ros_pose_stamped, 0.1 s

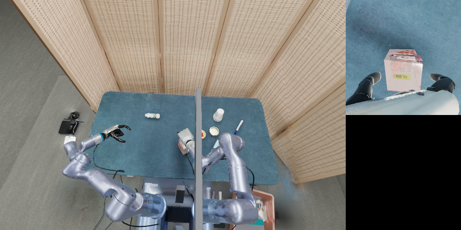R 394 -20 142, 1 -1 -100, 85 53 0, 89, tips -2 79 135, -9 154 141, -21 78 98, -34 85 78, -49 82 68. L 382 356 194, -18 -94 -29, 96 -10 -26, 90, tips -11 74 138, -1 151 141, 12 80 93, 28 85 80, 45 83 72. Camera -24 42 1208, 50 2 -87, 7 -100 2
right_pose: {position: {x: 0.3935, y: -0.0198, z: 0.1420}, orientation: {x: 0.483, y: 0.876, z: -0.002, w: 0.005}}
right_gripper: {position: 0.0893}
right_thumb: {thumb_x: -0.0018, thumb_y: 0.0795, thumb_z: 0.1355}
right_index: {index_x: -0.0091, index_y: 0.1535, index_z: 0.1413}
right_middle: {middle_x: -0.0209, middle_y: 0.0775, middle_z: 0.0984}
right_ring: {ring_x: -0.0338, ring_y: 0.0850, ring_z: 0.0780}
right_little: {little_x: -0.0494, little_y: 0.0820, little_z: 0.0684}
left_pose: {position: {x: 0.3818, y: 0.3562, z: 0.1941}, orientation: {x: 0.540, y: 0.594, z: -0.507, w: 0.314}}
left_gripper: {position: 0.0902}
left_thumb: {thumb_x: -0.0111, thumb_y: 0.0738, thumb_z: 0.1382}
left_index: {index_x: -0.0012, index_y: 0.1511, index_z: 0.1412}
left_middle: {middle_x: 0.0121, middle_y: 0.0802, middle_z: 0.0929}
left_ring: {ring_x: 0.0279, ring_y: 0.0854, ring_z: 0.0799}
left_little: {little_x: 0.0446, little_y: 0.0829, little_z: 0.0716}

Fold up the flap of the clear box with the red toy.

right_pose: {position: {x: 0.3905, y: -0.0181, z: 0.1313}, orientation: {x: 0.484, y: 0.875, z: -0.002, w: 0.005}}
right_gripper: {position: 0.0961}
right_thumb: {thumb_x: -0.0017, thumb_y: 0.0802, thumb_z: 0.1350}
right_index: {index_x: -0.0091, index_y: 0.1528, index_z: 0.1415}
left_pose: {position: {x: 0.3821, y: 0.3560, z: 0.1941}, orientation: {x: 0.540, y: 0.594, z: -0.508, w: 0.314}}
left_gripper: {position: 0.0958}
left_thumb: {thumb_x: -0.0111, thumb_y: 0.0740, thumb_z: 0.1381}
left_index: {index_x: -0.0012, index_y: 0.1507, index_z: 0.1413}
